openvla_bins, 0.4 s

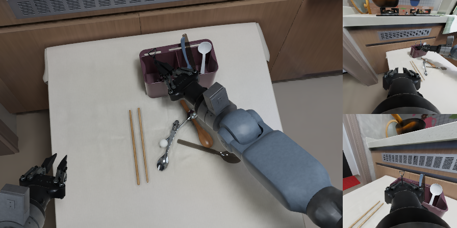R -36 -126 1162, -64 -56 53, 74 -63 23, 5. L -242 95 1007, 13 -48 87, 99 16 -6, 22. Camera 1154, 0 -35 -94

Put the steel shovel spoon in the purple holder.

128 127 128 128 128 128 48 128 128 128 128 128 128 53
